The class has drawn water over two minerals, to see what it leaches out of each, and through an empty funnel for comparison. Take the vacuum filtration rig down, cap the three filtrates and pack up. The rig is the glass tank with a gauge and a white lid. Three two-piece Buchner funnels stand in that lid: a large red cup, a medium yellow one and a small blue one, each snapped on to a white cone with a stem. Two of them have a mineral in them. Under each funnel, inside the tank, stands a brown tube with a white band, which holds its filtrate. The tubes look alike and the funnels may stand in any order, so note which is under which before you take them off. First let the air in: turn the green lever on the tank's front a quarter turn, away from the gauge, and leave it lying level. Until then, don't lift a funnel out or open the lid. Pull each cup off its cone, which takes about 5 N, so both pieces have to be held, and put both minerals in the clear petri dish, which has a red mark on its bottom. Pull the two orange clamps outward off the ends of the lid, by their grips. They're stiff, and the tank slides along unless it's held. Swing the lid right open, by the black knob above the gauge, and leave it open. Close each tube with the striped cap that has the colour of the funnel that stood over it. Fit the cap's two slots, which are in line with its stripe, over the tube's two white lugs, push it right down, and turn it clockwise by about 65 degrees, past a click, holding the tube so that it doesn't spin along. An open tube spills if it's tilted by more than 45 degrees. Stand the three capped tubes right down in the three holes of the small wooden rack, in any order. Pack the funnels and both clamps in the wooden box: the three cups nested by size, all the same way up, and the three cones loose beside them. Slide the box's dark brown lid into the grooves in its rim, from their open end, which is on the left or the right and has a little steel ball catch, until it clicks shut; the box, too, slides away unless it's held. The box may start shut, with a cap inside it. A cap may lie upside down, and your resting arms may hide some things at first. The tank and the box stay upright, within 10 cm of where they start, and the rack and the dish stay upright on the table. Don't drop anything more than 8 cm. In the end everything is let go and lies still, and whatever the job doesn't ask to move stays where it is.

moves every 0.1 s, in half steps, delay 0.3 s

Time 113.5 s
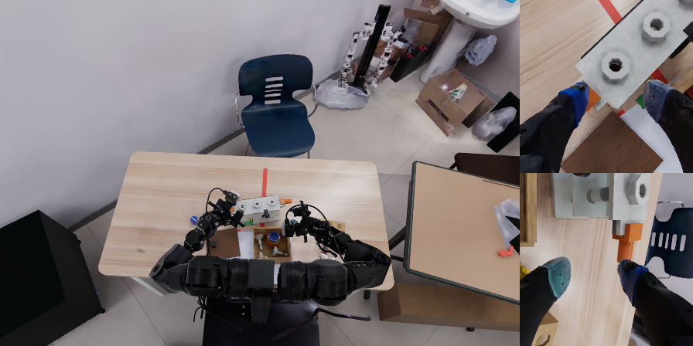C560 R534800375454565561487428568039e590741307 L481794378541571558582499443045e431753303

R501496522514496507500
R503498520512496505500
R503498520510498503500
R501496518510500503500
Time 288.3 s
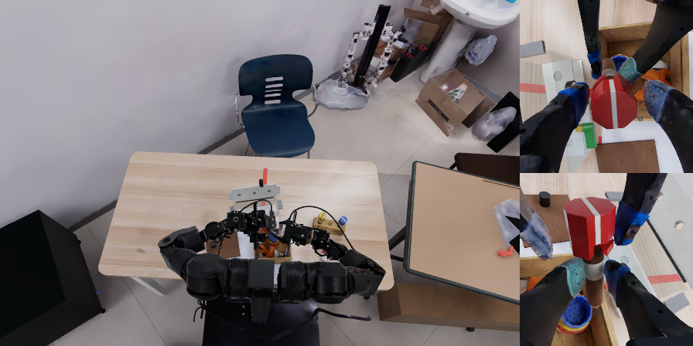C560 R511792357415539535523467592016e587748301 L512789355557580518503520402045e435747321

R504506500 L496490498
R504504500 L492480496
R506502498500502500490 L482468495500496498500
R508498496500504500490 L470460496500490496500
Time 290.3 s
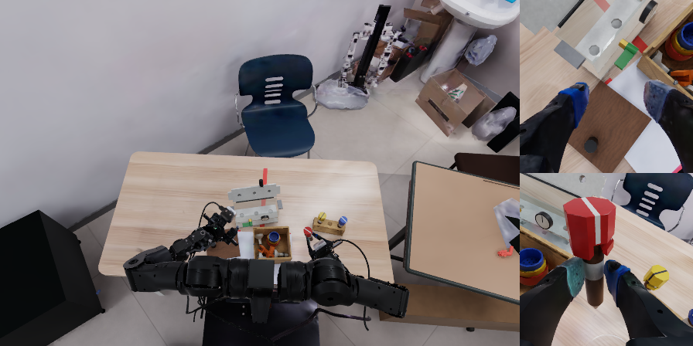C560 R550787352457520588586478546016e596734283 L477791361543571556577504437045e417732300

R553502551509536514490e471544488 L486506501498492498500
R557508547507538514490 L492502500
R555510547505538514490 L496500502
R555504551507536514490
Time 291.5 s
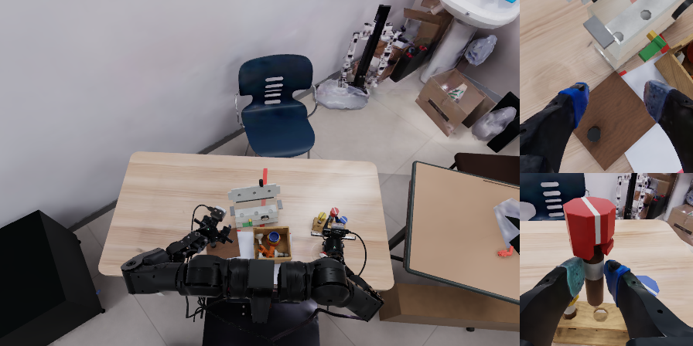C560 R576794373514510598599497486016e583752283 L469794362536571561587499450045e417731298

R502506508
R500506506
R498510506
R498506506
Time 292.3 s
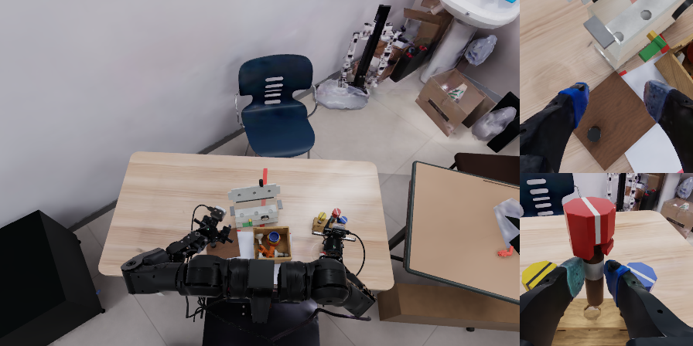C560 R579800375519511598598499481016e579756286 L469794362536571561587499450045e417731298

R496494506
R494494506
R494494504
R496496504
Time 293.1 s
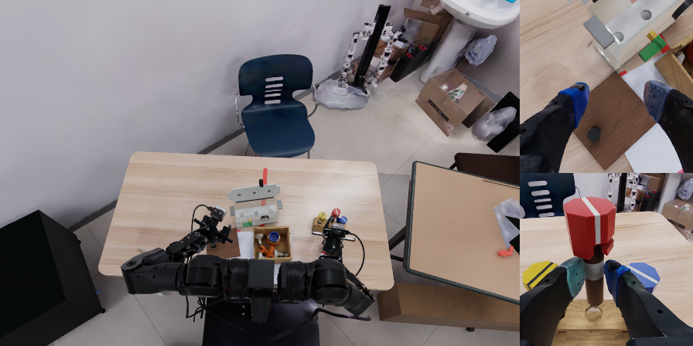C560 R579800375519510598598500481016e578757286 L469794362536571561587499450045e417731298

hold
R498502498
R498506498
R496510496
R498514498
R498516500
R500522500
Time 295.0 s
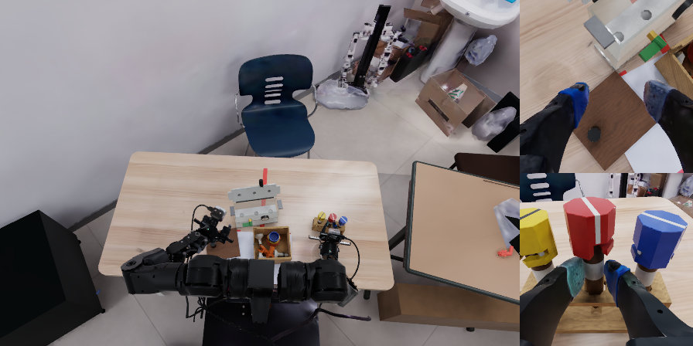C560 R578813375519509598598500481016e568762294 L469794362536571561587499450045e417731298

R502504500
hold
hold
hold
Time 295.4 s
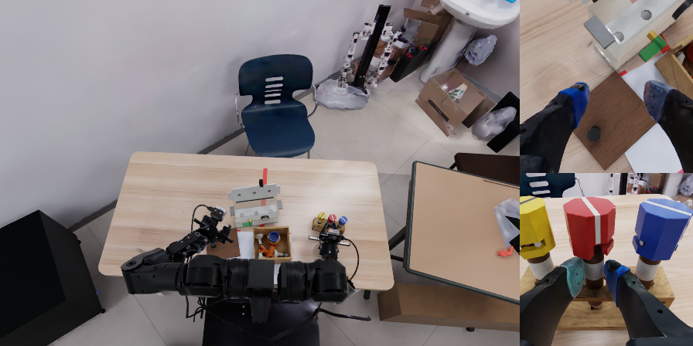C560 R578815375519510598598500481016e567763296 L469794362536571561587499450045e417731298

R502500500500500500514 L492512492
R502500500500500500513 L483522483498502500500
R502500500500500500510 L470542468494504504500
L464554460494506504500
L464556458492506504500
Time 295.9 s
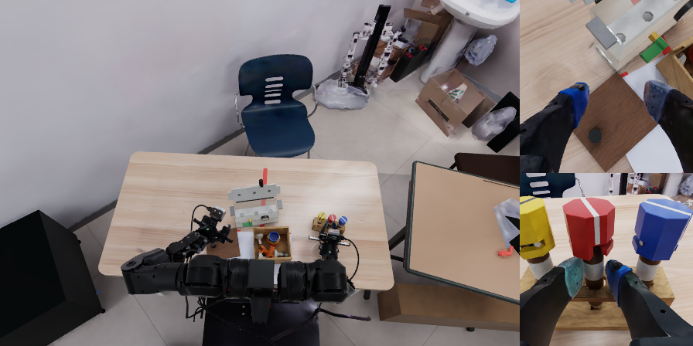C560 R578815375519509598598500481023e567763296 L468794362536570562587499451045e417730298

R500498492 L460554458494506504500
R497496486 L460554458494508504500
R497498480 L457560454492508506500
R499502484 L472540469496506504500
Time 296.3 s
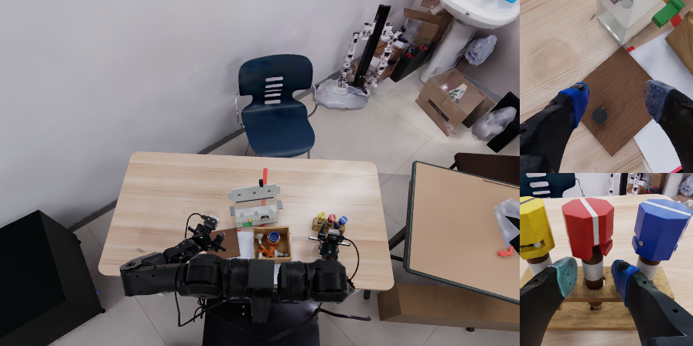C560 R578814375518509598598500482029e567763296 L462803356536572559586498449045e416729296

R496496470 L476542473496506504500
R493488452 L476552471496508502500
R495492452 L478548471494506502500
R491490452496500500500 L489534483
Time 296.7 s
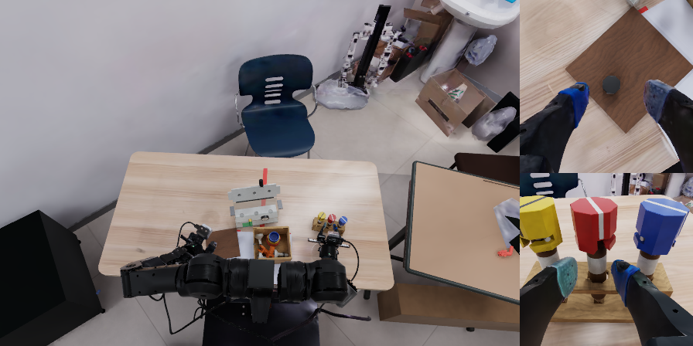C560 R577813373517509598598500483029e568762293 L454812350536575556584500446045e416730295

R489480447496498500500 L500526494
R481478451486492501500 L504516494
R476478465478486499500 L506506496
R469470488474480499500 L504500500
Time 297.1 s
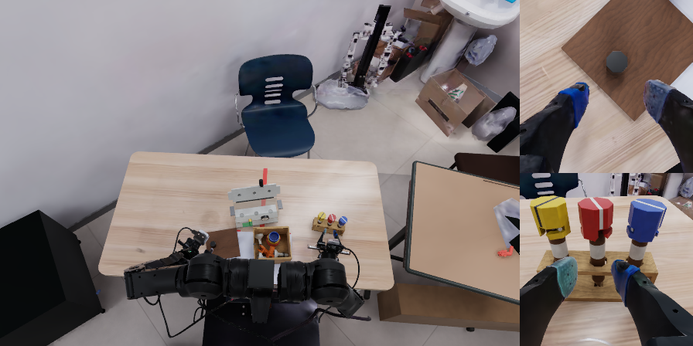C560 R575810364517509598599499483029e573759284 L450820346536577553583499444045e417733294

R466470496470478500500 L504500498
R464468496470476500500 L506500500
R464468496470476500500 L506500498
R466470496468476498500 L504500498
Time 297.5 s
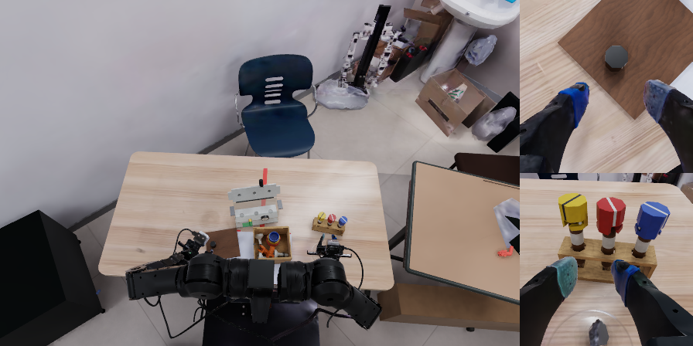C560 R571806359507525597600496493029e583751278 L450821346536577553583499444045e418734294

R466468496468476498500
R466468496470476498500
R468470500476480499500e521460515
R476476501482484501500e513474509
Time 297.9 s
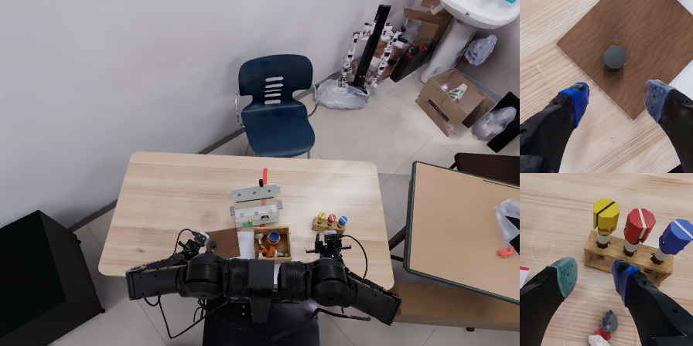C560 R565801358492546589599495511029e593739280 L451821346537577553583499444045e418734294

R480480501486488501500
R486488497486490499500
R484486499488490501500
R488484503490492499500
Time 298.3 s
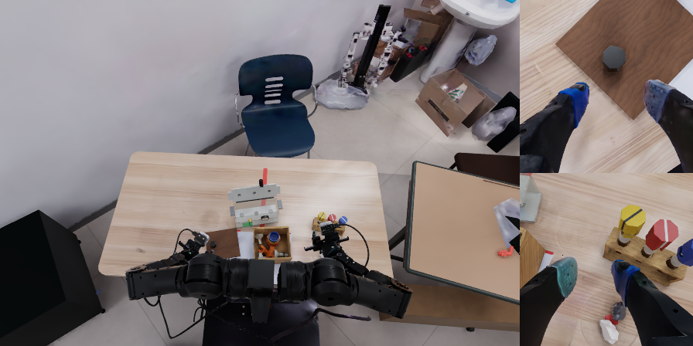C560 R559796358482560578597497525029e597732284 L451821346537577552582499443045e418734294

R490486503492494498500
R488486501492492500500
R488488501490492501500
R492490502494494500500
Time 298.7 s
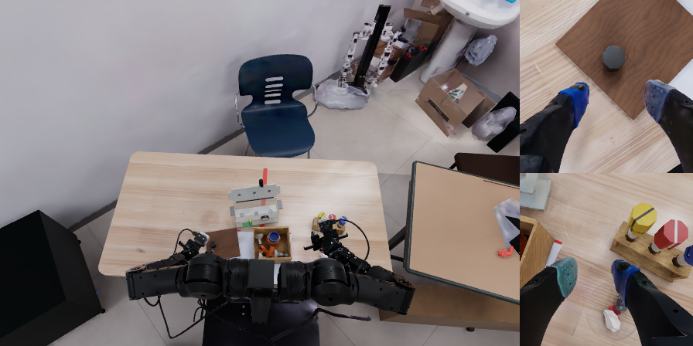C560 R557795357479567571595498531029e598729286 L451821346537577552582499443045e418734294

R494492502
hold
hold
hold
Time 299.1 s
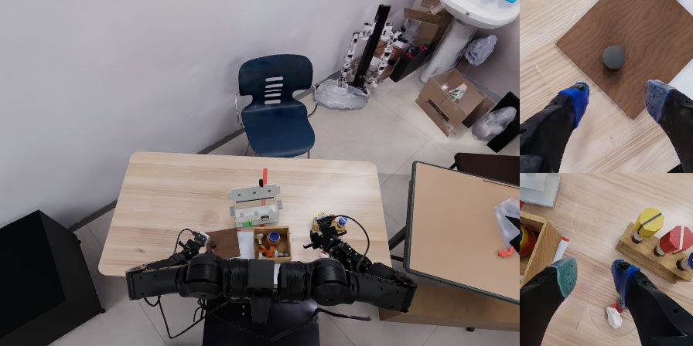C560 R556793357475570567594500535029e599727287 L451821346537577552582499443045e418734294

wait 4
L504510508
L511520515
L513526521
L511524519
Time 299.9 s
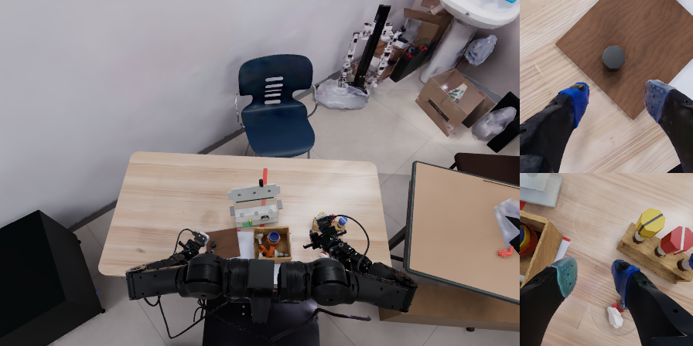C560 R555793357475570567594500535029e599727287 L451821346537577552582499443045e418735294

L507522516
L505518514
L505514510
L502508508
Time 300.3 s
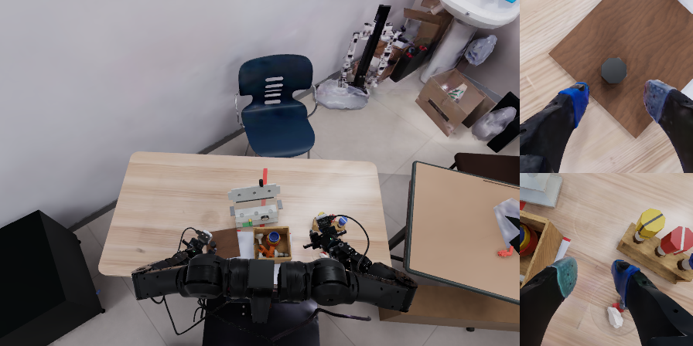C560 R555793357475570567594500535029e599727287 L453826349538576553582499443045e421740295

L502510506
L502512508
L504512508
L502508506
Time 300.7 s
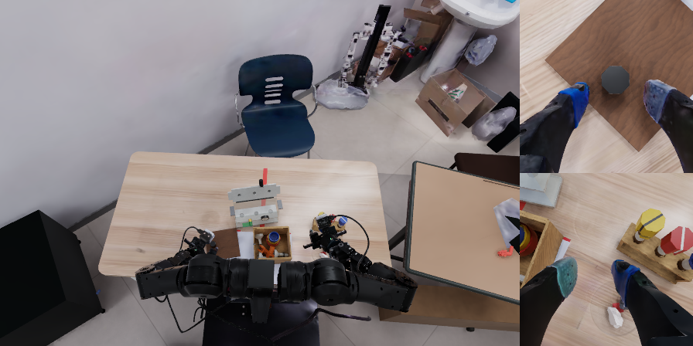C560 R555793357475570567594500535029e599727287 L454828351537576553582499443045e422743296

L500506504
L498504502500500502463
L500502502500500502463
L498502502498500500476
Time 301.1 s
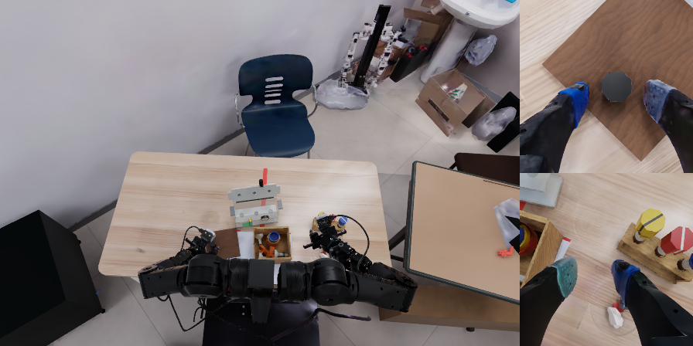C560 R555793357475570567594500535029e599727287 L455830352537576553582499443045e424744297

L500502500498500500487
L498502500500498502487
L498502500500498500487
hold
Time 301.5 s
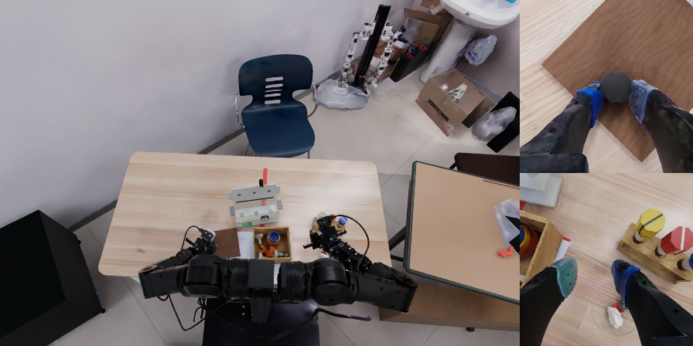C560 R555793357475570567594500535029e599727287 L455830352538576553582499443022e424745297

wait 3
R498506500500496500471 L500490498
R496510498502492500471 L502478498
R492520496502482502485 L513456483502502502490
R488528497502476502500 L521438475504504502490
R494524498502484500500 L521450477502506500490
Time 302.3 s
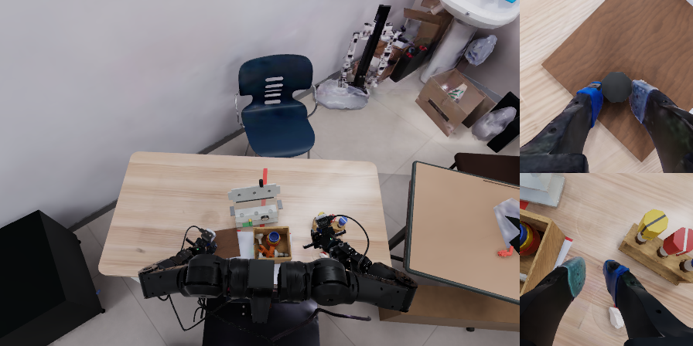C560 R554793357473570566593500537008e599727287 L455829352537577552582499443022e423744297

R492520500504484502500 L527456474504506500490
R488524499504478502500 L532450470508506504490
R490528497502478502500 L542446464506510502490
R490528497502476502500 L547444481506512502490
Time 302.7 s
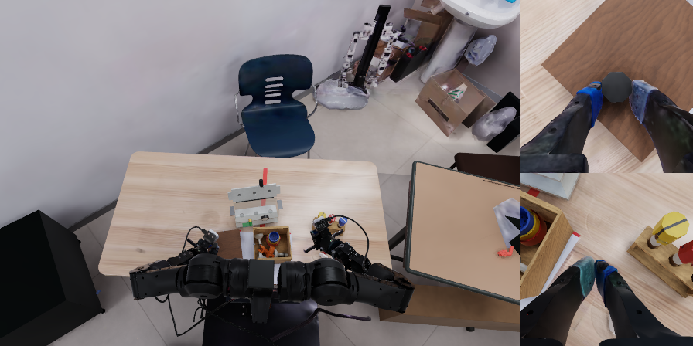C560 R552797356464569563587501550000e598730287 L458821348536577553581502441022e419737295

R490530499502474502500 L550442499506512504490
R492528498502480500500 L547446509508510504490
R488530499504476502500 L543454524510510501490
R482534495504468504500 L540464530508508504490
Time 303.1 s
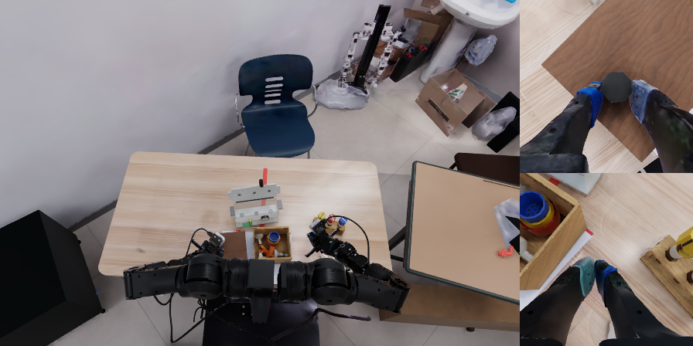C560 R549802355452567556576501565000e596734288 L465811343536576554578507437022e417732294

R492526498502482502500 L527474525508506502490
R494524500502482500500 L519488517508504498490
R488526497502476502500 L507504510
R488526497502480502500 L506506508
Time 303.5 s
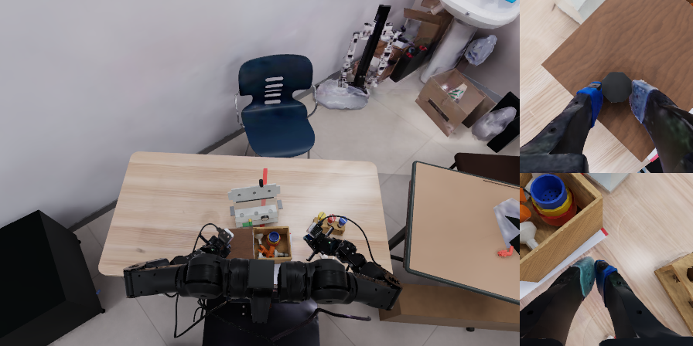C560 R546808354441566548563501577000e594740290 L472805346536577554574512434022e417732295

R492522498502484502500 L504502506
R492518498500484502500 L502500504
R494516498500486500500 L500500502
R494514498502488500500 L502500502
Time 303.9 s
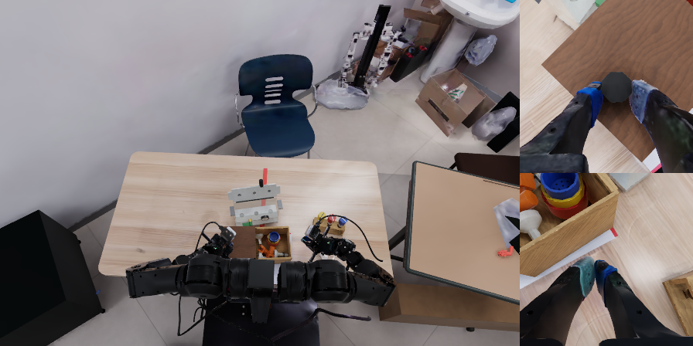C560 R544812353434564540551500586000e591743293 L474805348536575555574513434022e418734296

R494512498500490502500e499498524 L504498502
R494512498500490502500e500496528 L504498502
R496512500502490500500 L504496502
R500510502 L504496502
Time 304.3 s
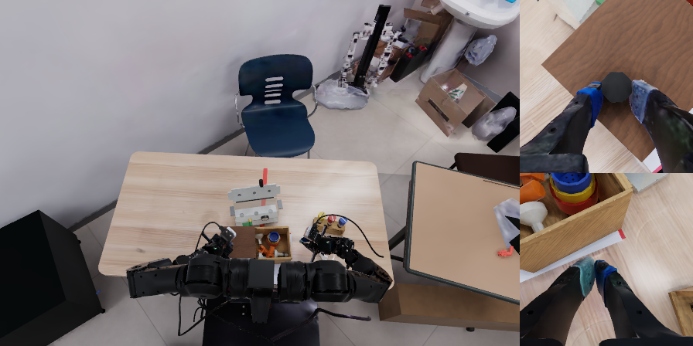C560 R542815352430564533543500590000e590746295 L473806348536575555574514434022e418735296

R496504500 L502496502
hold
hold
hold
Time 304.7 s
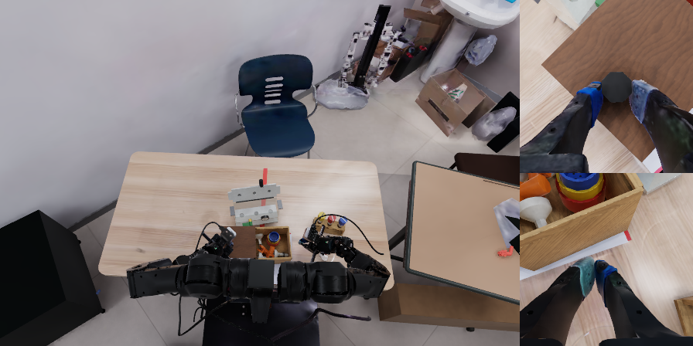C560 R541817352429563530539499592000e589745299 L474806348536575556574514434022e418735296

R494504500 L500506502
R490510501 L500512502
R482516499 L500514496
R478520499 L502512492
R478520499 L501508490498500500490
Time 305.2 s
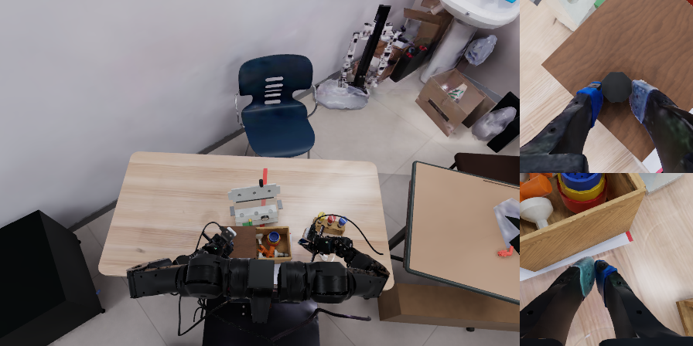C560 R541818351429563530538499592000e589746299 L474806348537574556573514433022e418735296

R482520497e491506517 L501508486496500500490
R490514499e497500516 L499512490490500499490
R494508500 L498516496484498499490
R496502504 L500518500480498499490
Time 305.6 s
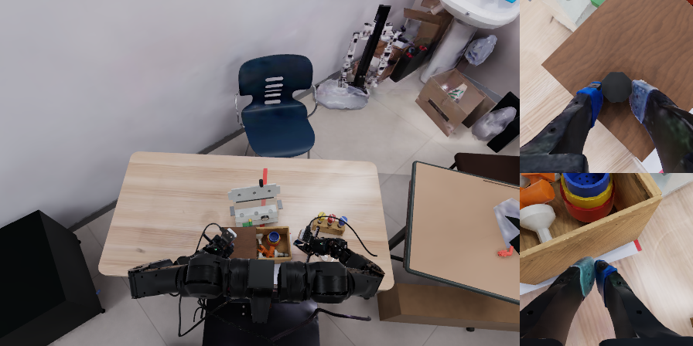C560 R536821351428563530538499592000e586749300 L474808347537574556573514433022e419736296

L504516502482498499490
L512512503490496497490
L516508505496496496490
L518508501496498496490
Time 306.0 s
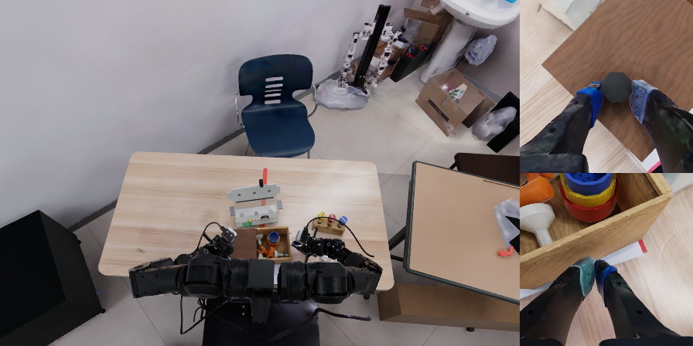C560 R535822351428563530538499593000e586749302 L474810347538579549573507432022e419737296

L518508501498498496490
L516506503498498496490
Re502494508 L514506501498498496490
Re502494508 L512506501498498496490
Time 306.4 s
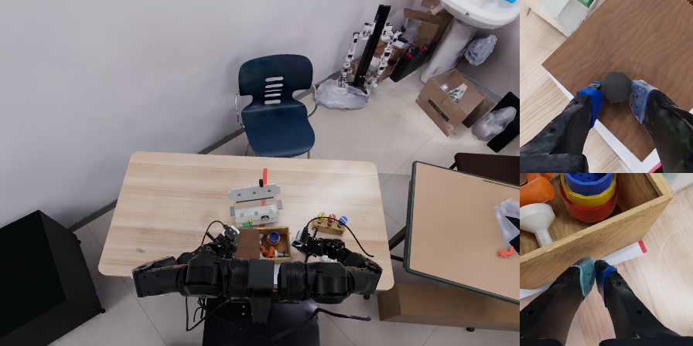C560 R535822351429563530538499593000e586749302 L478811348540579547573504432022e421740297

L512506499498498494490
L514506499500498494490
L508504500
L506504498
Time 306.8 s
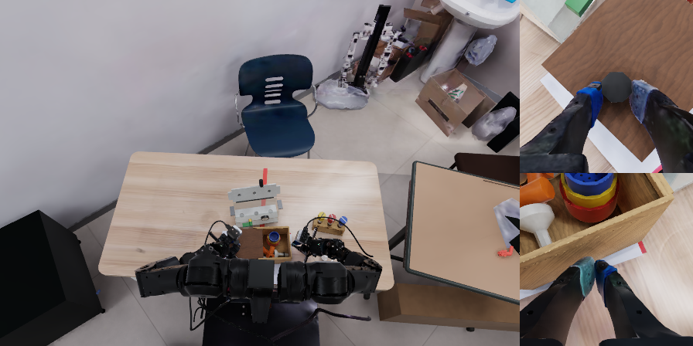C560 R535823351429563530538499592000e586748303 L481812348542578547574502432022e422742297

L502502498
L502502498
hold
hold
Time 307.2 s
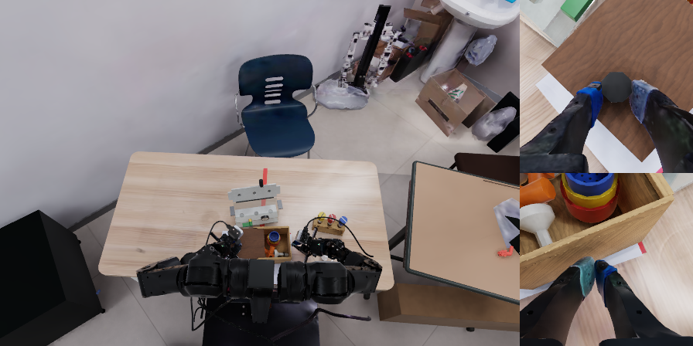C560 R535823351429563530538499592000e586748303 L482812348543577547574500432022e423743297

hold
L512502499
L524502499
L548500501
L566500504500502500490
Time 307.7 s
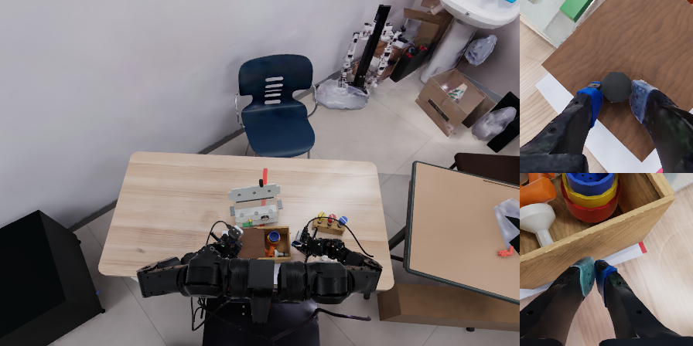C560 R535823351429563530538499592000e586748303 L483812348543577547574500433022e423744298

L574500506
L566498504
L550498503
L542500504500502498490
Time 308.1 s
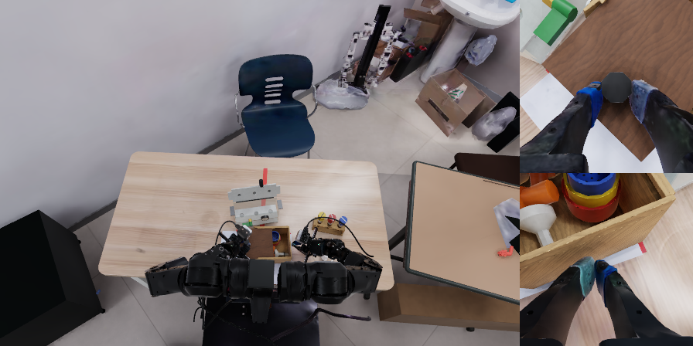C560 R535823351429563530538499592000e586748303 L492813349543577547574499433022e428750299

L534500504
L528500502
L522500501
L518500501
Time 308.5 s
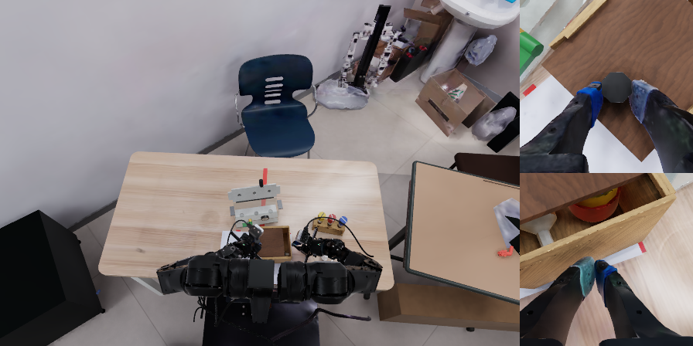C560 R535823351429563530538499592000e586748303 L502813350544577547574499433022e434755302

L516500501
L516500501
L514500499
L512500499
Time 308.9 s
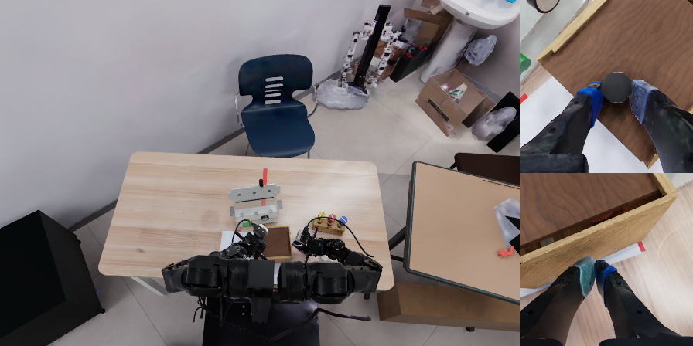C560 R536823351429564530538499592000e586748303 L506813350544577547574499433022e437757303

L512500499
L510500499
L508500500
L506500498
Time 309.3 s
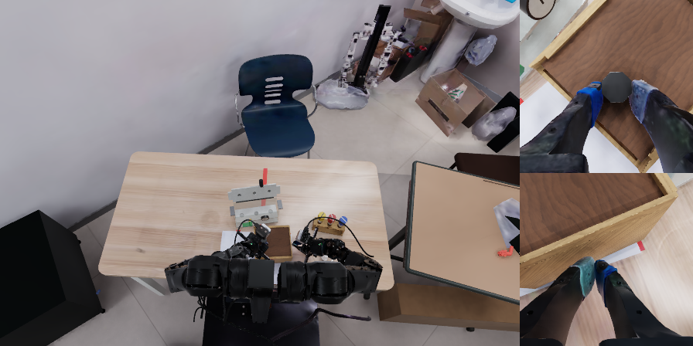C560 R536823351429564530539499592000e586748303 L508813350544577547574499433022e439758303

L506500498
R496500498 L506500498
L506500498
L506500498
L506500498
L506500498
L506500498
L506500498
L506500498
L506500498
R504492496 L506500498500502500523
R510488493 L506500498500502500523
R524474497500508500500 L504500498500502500516
